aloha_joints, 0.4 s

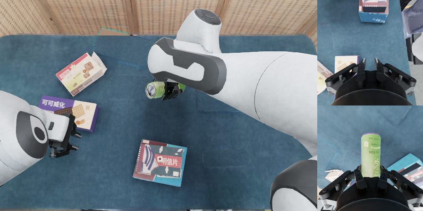R joints -5 25 28 -117 14 134 23, 513 33 116, -19 32 -93, -84 -54 -2, 53. L joints 17 -17 -3 -168 -26 144 84, 303 293 105, -1 -26 -97, -100 5 0, 30. Camera 177 0 861, 35 4 -94, 11 -99 0
[0.295, -0.297, -0.059, -2.938, -0.460, 2.515, 1.467, 0.35, -0.081, 0.432, 0.496, -2.038, 0.252, 2.343, 0.405, 0.63]

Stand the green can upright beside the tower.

[0.295, -0.297, -0.059, -2.938, -0.460, 2.515, 1.467, 0.35, -0.251, 0.331, 0.541, -2.155, 0.416, 2.201, 0.152, 0.16]
